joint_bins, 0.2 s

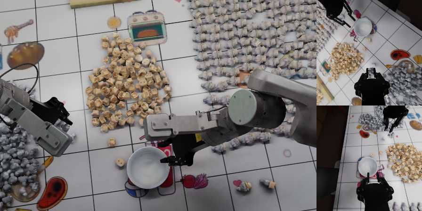R joints 38 35 -72 -104 20 42 36, 294 29 64, -1 60 -80, 100 -2 -3, 28. L joints -69 60 93 -84 -3 -27 -62, 385 243 71, -10 -39 -91, -69 69 -22, 20. Camera 118 75 894, 32 -5 -95, -16 -99 0

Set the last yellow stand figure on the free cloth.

137 87 127 155 123 158 123 101 128 129 134 150 98 88 134 0
